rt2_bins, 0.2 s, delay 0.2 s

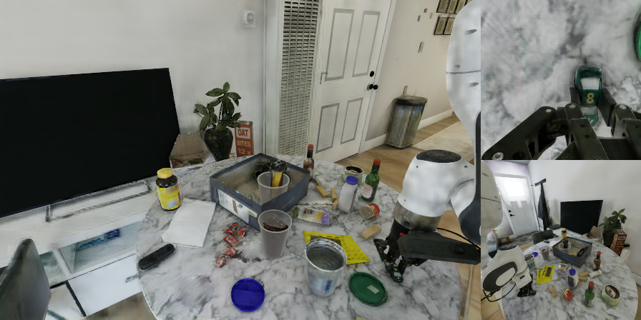R 290 7 18, 0 0 -100, 82 57 0, 26. Camera 263 606 579, 65 -62 -44, -70 -71 -3

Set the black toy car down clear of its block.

0 129 128 128 128 127 128 236
